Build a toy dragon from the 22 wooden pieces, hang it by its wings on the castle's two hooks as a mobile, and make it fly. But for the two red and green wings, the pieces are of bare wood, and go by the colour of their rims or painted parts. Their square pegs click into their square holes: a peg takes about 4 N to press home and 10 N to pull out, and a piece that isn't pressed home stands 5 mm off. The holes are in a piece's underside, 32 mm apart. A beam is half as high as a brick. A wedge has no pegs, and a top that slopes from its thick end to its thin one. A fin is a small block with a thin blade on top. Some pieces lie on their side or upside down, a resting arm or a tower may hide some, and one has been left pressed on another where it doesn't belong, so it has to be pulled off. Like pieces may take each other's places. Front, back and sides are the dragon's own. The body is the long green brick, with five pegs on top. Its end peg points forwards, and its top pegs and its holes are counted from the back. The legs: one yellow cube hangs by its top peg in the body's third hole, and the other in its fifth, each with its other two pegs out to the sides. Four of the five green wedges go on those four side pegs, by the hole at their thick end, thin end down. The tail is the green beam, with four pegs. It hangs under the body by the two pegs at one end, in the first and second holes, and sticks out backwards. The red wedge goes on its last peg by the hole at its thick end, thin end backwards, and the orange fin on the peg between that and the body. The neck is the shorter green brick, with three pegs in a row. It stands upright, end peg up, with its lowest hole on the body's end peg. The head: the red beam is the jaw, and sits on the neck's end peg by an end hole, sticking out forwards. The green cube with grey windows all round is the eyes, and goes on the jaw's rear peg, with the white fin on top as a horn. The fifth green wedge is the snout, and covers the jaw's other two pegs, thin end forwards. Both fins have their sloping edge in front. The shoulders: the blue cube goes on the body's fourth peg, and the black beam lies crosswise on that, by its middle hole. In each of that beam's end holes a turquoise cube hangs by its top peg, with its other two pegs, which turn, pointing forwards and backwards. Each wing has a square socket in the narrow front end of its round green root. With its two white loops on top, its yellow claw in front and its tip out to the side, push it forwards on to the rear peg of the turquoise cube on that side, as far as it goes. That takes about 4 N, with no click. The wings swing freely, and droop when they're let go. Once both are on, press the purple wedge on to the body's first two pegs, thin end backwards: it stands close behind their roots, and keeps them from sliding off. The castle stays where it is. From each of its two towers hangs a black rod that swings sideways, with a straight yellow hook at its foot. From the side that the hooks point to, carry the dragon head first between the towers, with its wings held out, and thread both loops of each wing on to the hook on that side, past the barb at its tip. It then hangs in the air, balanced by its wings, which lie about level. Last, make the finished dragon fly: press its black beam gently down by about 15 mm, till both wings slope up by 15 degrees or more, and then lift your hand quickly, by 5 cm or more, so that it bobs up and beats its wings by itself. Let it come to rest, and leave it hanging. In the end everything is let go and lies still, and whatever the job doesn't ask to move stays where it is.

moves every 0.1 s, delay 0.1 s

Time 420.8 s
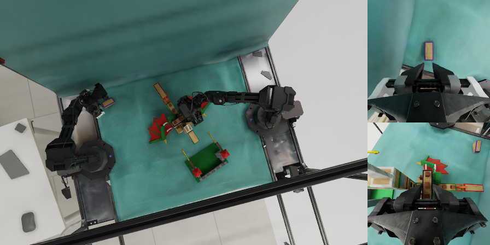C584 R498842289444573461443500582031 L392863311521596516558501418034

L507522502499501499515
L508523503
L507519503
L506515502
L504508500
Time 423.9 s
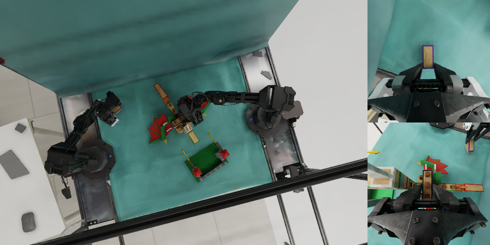C584 R498842289444573461443500582031 L409869298519597517570499428031

L509510492
L502508498
L500508499
L500506499
L500504499
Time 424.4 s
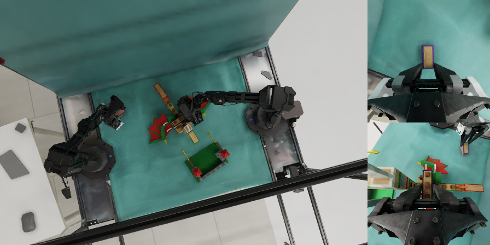C584 R498842289444573461443500582031 L411872297518597519571500430031

L500503499
L499503499
L500503499
L500502500
L500502499
hold
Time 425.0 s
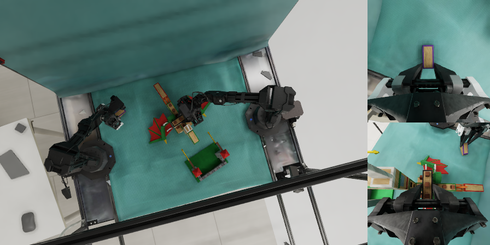C584 R498842289444573461443500582031 L411872296518597518571500430031

hold
hold
L499500500500500500517
L499500500500500500517
L500500500500500500515
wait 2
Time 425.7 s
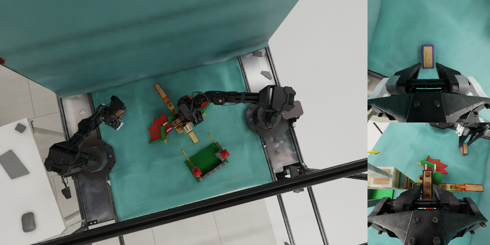C584 R498842289444573461443500582031 L411872296518597518571500430047

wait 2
L500499500499500501500
L500499501
L503498504493500507500
L506497508488500512500
L509497510483502518500
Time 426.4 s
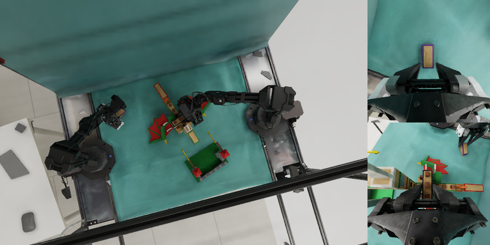C584 R498842289444573461443500582031 L412873296511599510573499431047

L509497512481503521500
L508497513480502522500
L507497513481502521500
L506499511484501518500
L506500510488501514500
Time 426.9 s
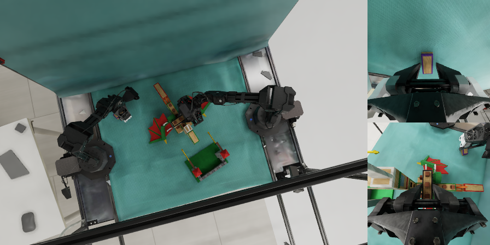C584 R498842289444573461443500582031 L415873300482596479571498430047

L504500508493500509500
L503500506497500505500
L502498505
L501497504
L501496504
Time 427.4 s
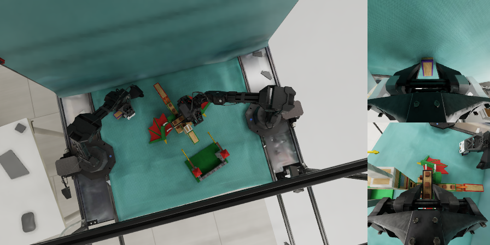C584 R498842289444573461443500582031 L416874301474592472571498430047

L501496504
L501496504
L501497503
L501497502
L501498502
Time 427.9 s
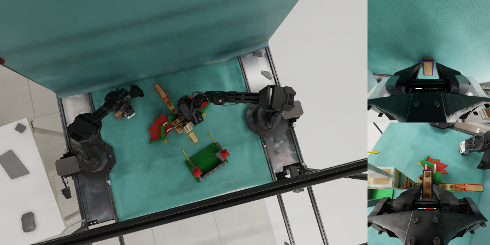C584 R498842289444573461443500582031 L417874301474592473571499430047

hold
hold
L500499500500500500460
L500499500500500500460
L500499500500500500467
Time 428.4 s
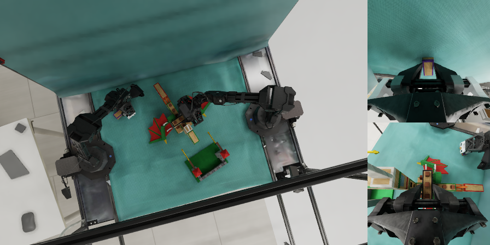C584 R498842289444573461443500582031 L417874302473592473571500430031

L500499500500500500470
L500499500500500500470
L500499500500500500470
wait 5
L500490500
L501480501
L505463496502491500490
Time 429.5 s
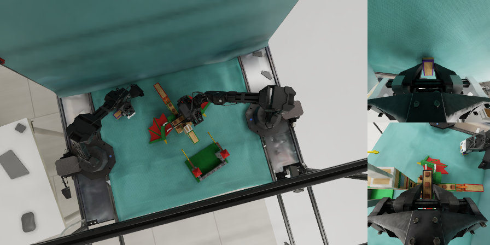C584 R498842289444573461443500582031 L417870302473592473571500430031

L510452492502483500490
L516442483502473499490
L520438477502466499490
L521437470500464499490
L520437467498466498490
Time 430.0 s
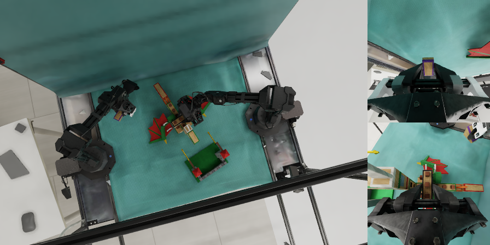C584 R498842289444573461443500582031 L423845294486594468594503467031

L533449485499469498490
L547462505501470499490
L559481522501474499490
L565492531501477499490
L569500533500478499490
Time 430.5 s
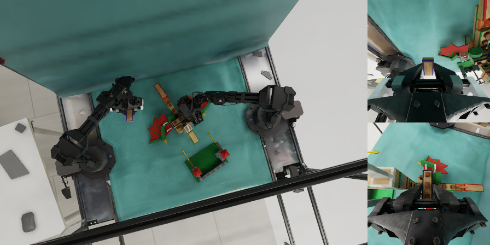C584 R498842289444573461443500582031 L444829296503594467599501513031

L571503531500478499490
L573505526499478499490
L575506523498478498490
L570511517498480498490
L563515512497482498490
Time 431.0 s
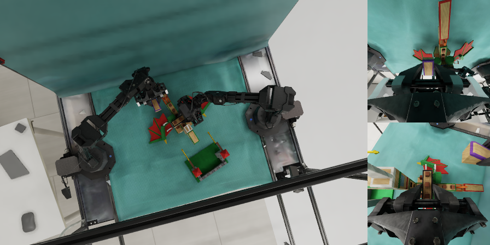C584 R498842289444573461443500582031 L475830307516594470588501547031

L541525508498488498490
L522533504499494498490
L508531504
L501528501
L499518500
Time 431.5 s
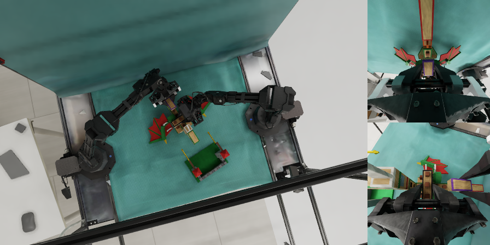C584 R498842289444573461443500582031 L486840309521593471582499557031

L498512500
L498508499
L498508499
L498507500
L498507499
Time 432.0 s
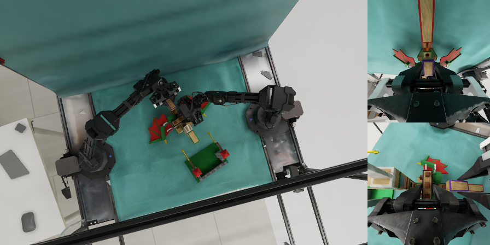C584 R498842289444573461443500582031 L487841309521593471582499557031

L498505500
L499503500
L499502501
hold
hold
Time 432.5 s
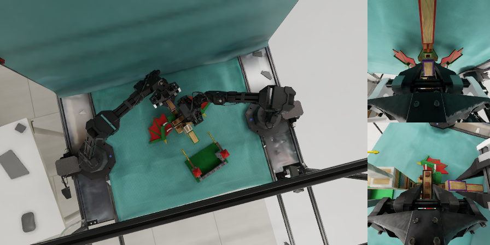C584 R498842289444573461443500582031 L486843309521593470582500557031

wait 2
L501503498
L503505495
L503507494
L504507493
L504505494
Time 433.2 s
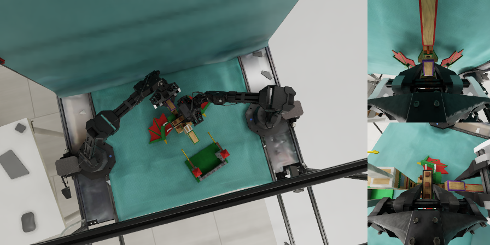C584 R498842289444573461443500582031 L486845309521593470582500558031

L505504493
L504502494
L503502495
L503501495
L502501496
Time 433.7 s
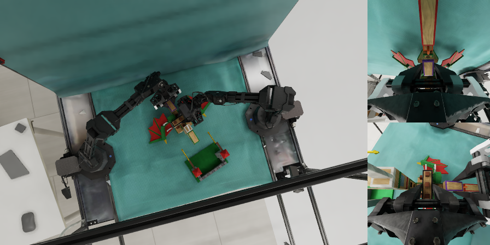C584 R498842289444573461443500582031 L487846308521593470582500557031

L502501497
L501500498
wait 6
L501499500
hold
hold
hold
hold
hold
L501499500
hold
hold
hold
hold
hold
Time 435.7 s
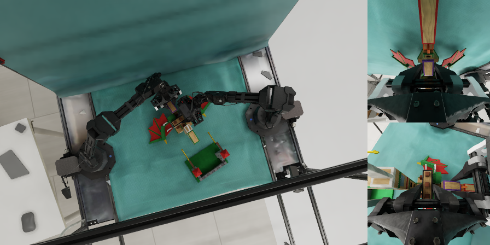C584 R498842289444573461443500582031 L488846307521593470582500557031

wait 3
L500500500
L501501501
L500503500
L500504500
L500504500
L499503499
L499503499
L499503499
L499503499
L499503499
L499503499
L499503499
L499502499
L499502499
L499502498
L499501497499501500490
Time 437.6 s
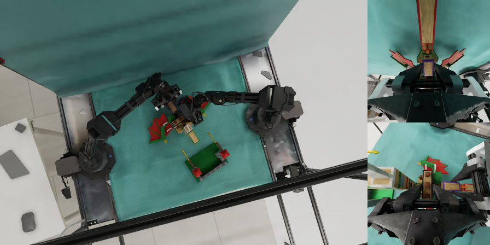C584 R498842289444573461443500582031 L488847307522593470582499557031

L498502496499502501490
L498501496498502501490
L499501496
L499502497
L500501498
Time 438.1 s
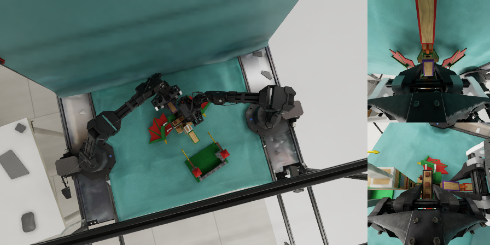C584 R498842289444573461443500582031 L488847306521593469583501556031

L500500497
L500499499
L500499502
hold
L500498501
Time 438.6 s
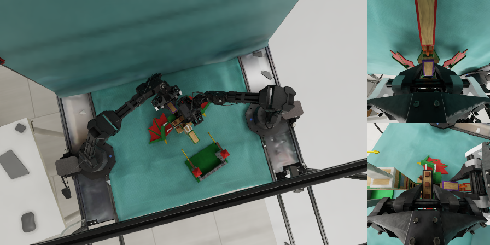C584 R498842289444573461443500582031 L488848306521593468583501556031

L500498502
hold
L500498502
L501498501
L501498501
L500498501
hold
R501502500 L499505501500500501490
R502504500500500498490 L497511500500499502490
R502505499 L496516499
R503506499 L494519499499499503490
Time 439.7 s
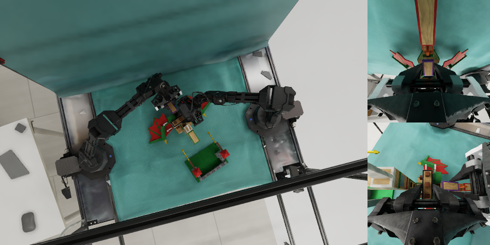C584 R498842289444573461443501582031 L488848306520592468583501556031

R503506499 L494519498499499504490
R503507499 L493519499499499504490
R503507500 L494517499499499504490
R504507500 L494517499499499504490
R502504500 L496510499499499503490
R501502500 L499502500500499501490
R500500500500499500490 L499500500
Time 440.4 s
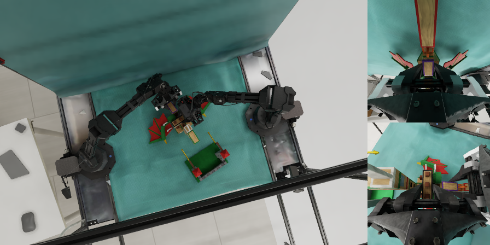C584 R498842289444573461443501582031 L488850306520592468583501556031

R500499501 L500497500500499500490
L500498500
hold
hold
hold
L500498500
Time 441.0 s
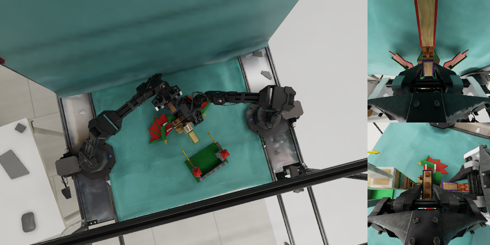C584 R498842289444573461443501582031 L488849306521592468583501556031

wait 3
L500498501
hold
L500498500
hold
R499500500500500500517 L500499500501500500517
R499500500500501500517 L499499501501500500517
R499500500500501500514 L500499501500500500514
L501498500
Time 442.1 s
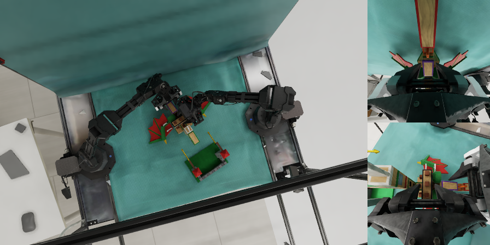C584 R498842289445574461443501582046 L488850306520593468583502556046

hold
hold
hold
R499500498
R500500498
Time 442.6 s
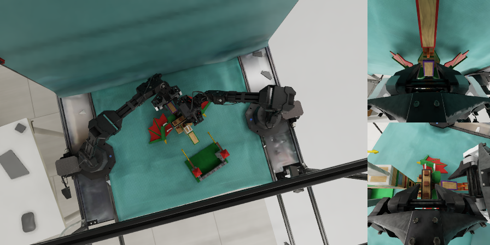C584 R498842289444574461443501582046 L488849306520593468583502556046

R500500498 L499491504
R500500497 L496483506
L488472504501501499500
L480465501502501498500
R506492502 L473472490504503497500
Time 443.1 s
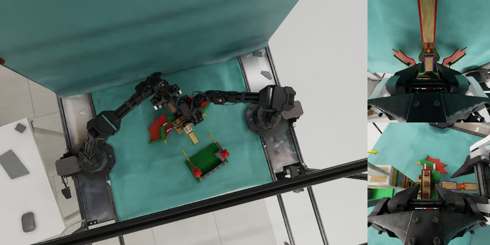C584 R498842289444573461444501583046 L486840307521593469584499555046

R513485507 L467487478504505497500
R521477517496503493500 L464500470504506497500
R528475528491508486500 L464505467504506497500
R527483537489515477500 L464509465505507497500
R524490539488519472500 L464512463506508496500
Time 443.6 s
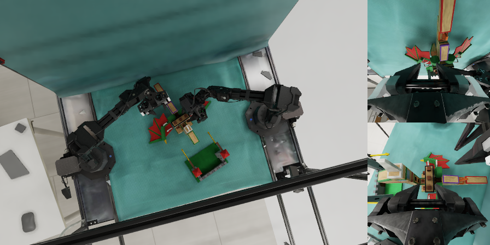C584 R506835294454578457452520586046 L472836295525593475588489546046

R523502536489521469500 L480513465511516492500
R522512534490521468500 L495514466515523488500
R520518532493521469500 L507515469516524487500
R518521531495520471500 L510516474516522488500
R516521525497518475500 L509521480513518491500
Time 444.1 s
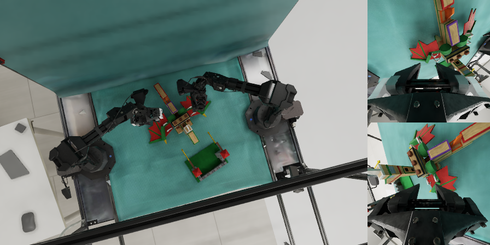C584 R515840305480587454499546589046 L469837283538592488592464512046

R514520521499515479500 L509525483511516493500
R510518514500511486500 L507527487507511496500
R507518511500508491500 L507526490504507498500
R504512508500504495500 L502521494501503501500
R504506508500502497500 L499518496
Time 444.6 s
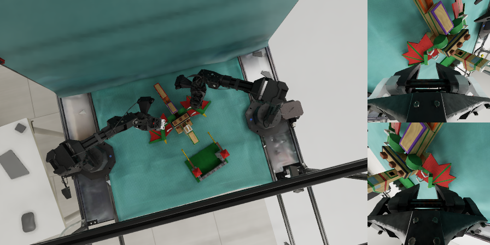C584 R518848309492589454523546586046 L473842278546589494589454493046

R504503508 L497517496498501503500
R503501508 L496516496498501503500
R503501508 L496516496498501503500
R502500508 L496515497498501504500
R503501506 L497511497499501503500
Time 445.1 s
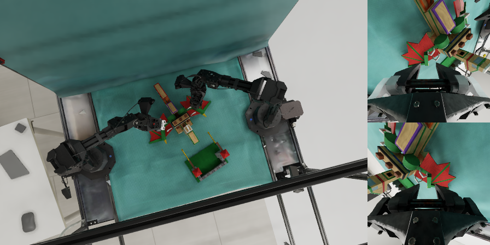C584 R519848310493589455524546586046 L473844278545589493589455493046

R501500504 L498507498
L499504499
L500502499
hold
hold
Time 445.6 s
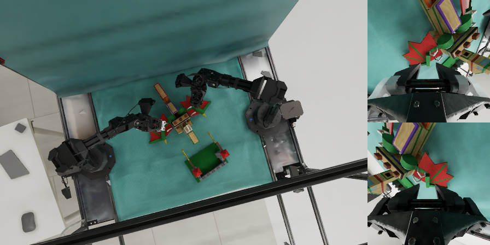C584 R519849311493589455525545586046 L473846277543590492590456492046

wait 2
R499507497502500500482 L503508499500500500482
R498515492503500500481 L507516497500501500482
R498520489502499500489 L510521496500501500489
R501523484 L511522497
R502520486 L509518499
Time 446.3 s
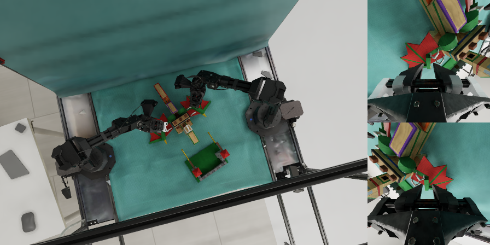C584 R518853309492590457525543587028 L475853276543590492590457491029

R503517488 L506514499
R503511491 L503508499
R503506493 L502503499
R503504494
R504504493
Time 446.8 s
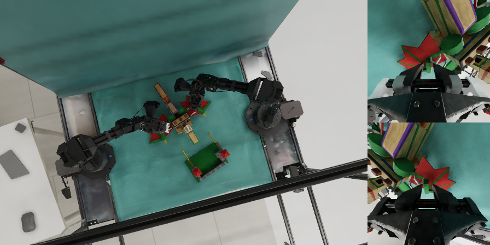C584 R517856308492590458525543587028 L477856276543590492590457492029

R504504494
R503503494
R503503495
R502502496
R501501498
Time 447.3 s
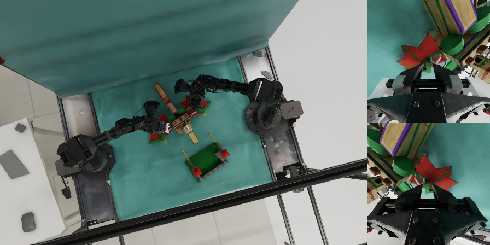C584 R518857307493590457524543587028 L477856276543590492590457492029

hold
R500500500500500500472 L500500500500500500472
R500500500500501500472 L500499501500500500472
R500500500500501500486 L499499501500500500485
R500500501500500500486 L500499500500500500486
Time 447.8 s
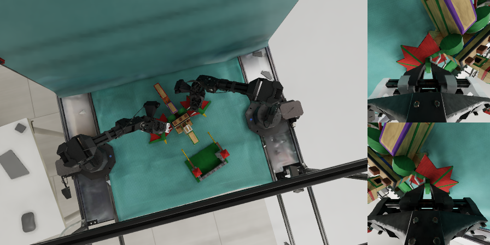C584 R518857306493590457524544587015 L477856276543590492590456492015

R500500501500500500486 L500500500500500500486
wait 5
R500495500501500499490 L500494500
R501489500 L500488500499500501490
R503482497501501498490 L502481497498500502490
R505475494502501498490 L505475494
R509471488 L511472487500500500490
R512469482503499501490 L516471482500501500490
R516471477503499500490 L520471478
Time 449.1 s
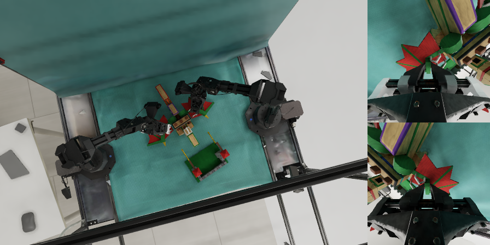C584 R521851302497591458528541587015 L478851271538592489592461493015

R517473475 L522470476501501499490
R517474476502500499490 L521470476501501499490
R516474476 L521470478
R515477479502500500490 L519472480500501498490
R514478480 L518472482
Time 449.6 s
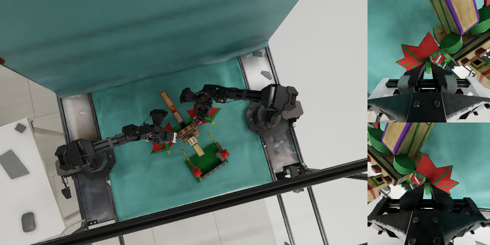C584 R528843291500592460530538588015 L485844260534593487593465493015

R511481484501499501490 L516475485
R510484486501500500490 L515477488501500498490
R507487490 L512481492
R505489493 L510484494
R502491496 L508487498500500497490
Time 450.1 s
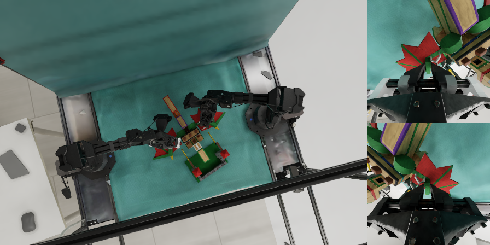C584 R532839286501592461530536588015 L488839255533593486594466492015

R501492498 L507489500500499497490
R500493499 L507490501500499497490
R500494499 L506490501501499497490
R500494499 L506490501500499497490
R500493499 L506490501501500497490
R499495499 L506491500501500497490
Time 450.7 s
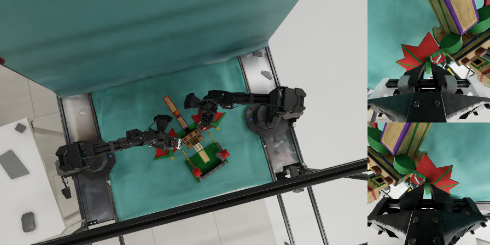C584 R533838286501592462530536588015 L489838255534593486593465492015

R499497499 L504493501
R498498499 L503494501
R498498499 L502495501
R498499499 L502496501
L501496501
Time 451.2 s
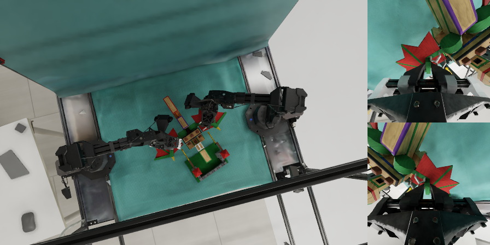C584 R533837286501592462530536588015 L489837255535593486593464493015

R498499499 L501498501
R498499499
hold
R498499499
R500499498499500502490 L502499500501499499490
R501499496499501504490 L503498499502499498490
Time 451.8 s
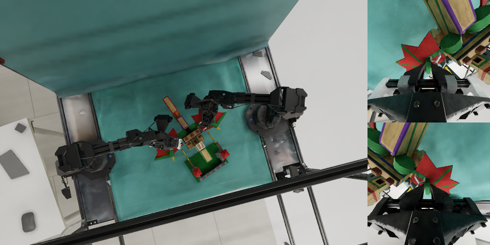C584 R533837286500592462530536588015 L490836255535593487593464493015

R502500493498501506490 L505497497503499497490
R503500490497501508490 L506497495504499496490
R505500487497501505490 L508499491503500497490
R507500484498501503490 L508502488
R510501481 L509504486
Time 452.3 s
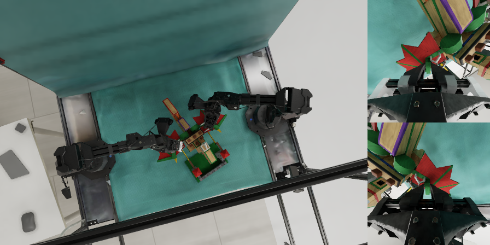C584 R535837282493591460528540587015 L493834251540591491591459492015

R511501481 L511504485
R513502481 L512506485
R513503482 L512507484
R512503483 L512507485
R512503484 L512507487
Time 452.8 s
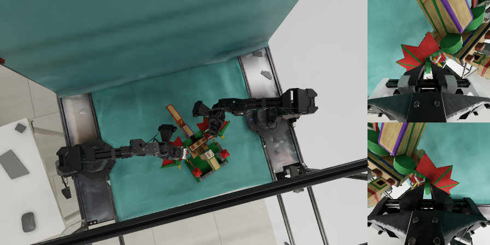C584 R540836274492591460528541587015 L497833243541591490591459492015

R510503488502500496490 L508507490498500505490
R507503493504500493490 L505506494496500507490
R505503498505501492490 L502506498496500509490
R501503500506500492490 L499509499495499511490
R500504501506500492490 L498509501495499510490
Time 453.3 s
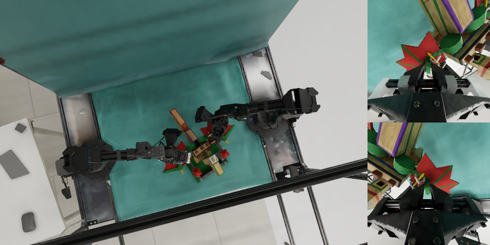C584 R544836270499593464531535589015 L500833239534593486593465493015

R499503502505500493490 L497509502496499509490
R498503502503500495490 L497508503497499507490
R498503502502500497490 L498508503498499506490
R497503502 L498508504499499504490
R497503503 L498508504499499503490
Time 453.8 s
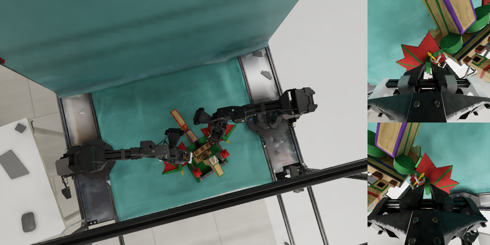C584 R544836269505594467533530590015 L500833238528594482595470494015

R497502503 L497508504499499503490
R497501503 L497509505500499503490
R497500502 L498506504
R498501501 L498505504
L499503504
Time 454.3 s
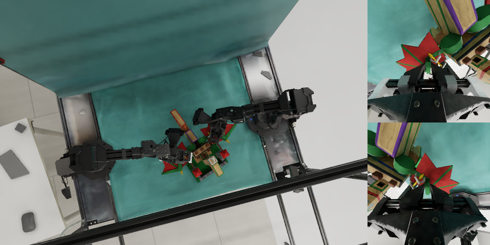C584 R544837270506595468532528590015 L500835238526595482596472495015

R498499501 L499503503
L499502503
L499502503
L499502504
R499499500500501500514 L499502503500500501514
R499499500500500500514 L500501503500500500514
R499500500500500500511 L500501503500499500511
